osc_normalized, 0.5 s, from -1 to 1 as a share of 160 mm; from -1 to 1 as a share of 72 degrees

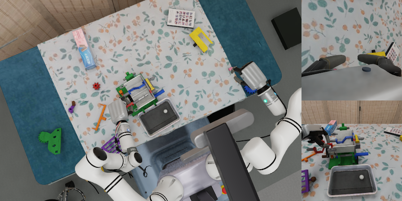R 308 -375 202, 40 43 -81, 86 14 50, 20, tips -11 75 129, -9 120 136, -17 87 82, -34 86 77, -53 91 74. L 403 113 120, 5 -55 -83, 99 11 -1, 9, tips -5 77 131, -3 112 138, 7 85 85, 25 87 81, 44 93 78. Camera 255 77 1385, 10 -5 -99, -44 -90 0

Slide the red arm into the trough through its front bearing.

[0.000, 0.000, 0.000, 0.000, 0.000, 0.000, 0.47, 0.000, 0.000, 0.000, 0.000, 0.000, 0.000, 0.000, 0.000, 0.000, 0.000, 0.000, 0.000, 0.000, 0.000, 0.000, 0.011, -0.055, 0.021, -0.019, -0.024, -0.001, 1.00, 0.000, 0.000, 0.000, 0.000, 0.000, 0.000, 0.000, 0.000, 0.000, 0.000, 0.000, 0.000, 0.000, 0.000, 0.000]
